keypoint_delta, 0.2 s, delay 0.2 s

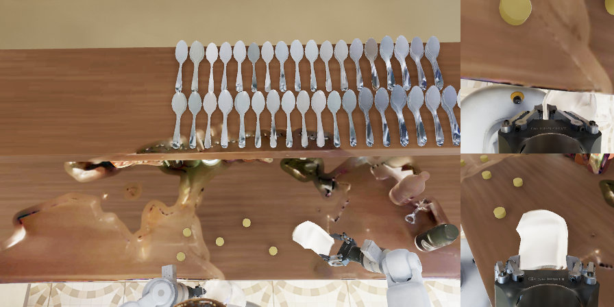R 325 1344 275, -56 74 37, 56 1 83, 75. L -101 1452 130, 39 91 12, 91 -41 10, 8. Camera 1380, 0 91 43, 100 0 0

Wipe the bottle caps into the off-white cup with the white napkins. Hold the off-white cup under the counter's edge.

R459499509522499536477499467 L543503506496502490511495495
